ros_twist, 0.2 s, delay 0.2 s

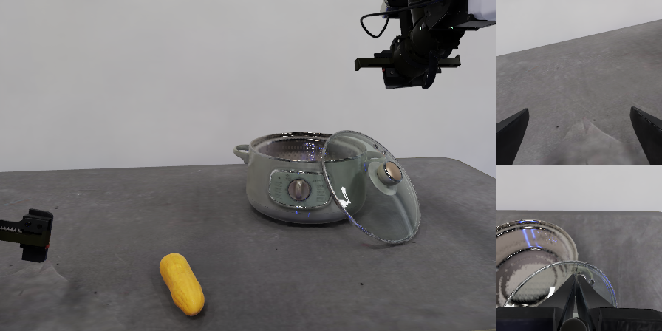R 425 -290 270, 86 -1 -52, -2 -100 -1, 0. L 238 290 127, 97 -6 -24, -10 -98 -17, 88. Camera -335 34 365, 95 -10 -29, -10 -99 0

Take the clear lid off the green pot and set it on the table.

right_twist: {linear: {x: -0.055, y: 0.005, z: -0.069}, angular: {x: 0.42, y: -0.14, z: -0.32}}
right_gripper: {position: 0.053}
left_twist: {linear: {x: 0.000, y: 0.000, z: 0.000}, angular: {x: 0.00, y: 0.00, z: 0.00}}
left_gripper: {position: 0.088}
